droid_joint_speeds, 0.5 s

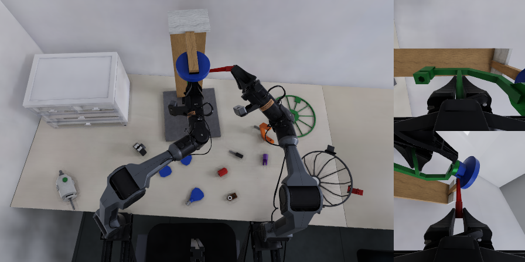R joints -3 100 -80 -50 -65 -57, 452 -107 466, 52 75 41, -54 -8 84, 16. L joints -53 115 -96 -81 -60 -16, 480 28 363, 99 16 1, -1 -1 100, 10. Camera -6 -3 1088, 37 0 -93, 6 -100 2

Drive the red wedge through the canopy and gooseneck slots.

[0.04, 0.03, -0.05, 0.03, -0.01, -0.06, 1.00, 0.00, 0.00, 0.00, 0.00, 0.00, 0.00, 1.00]
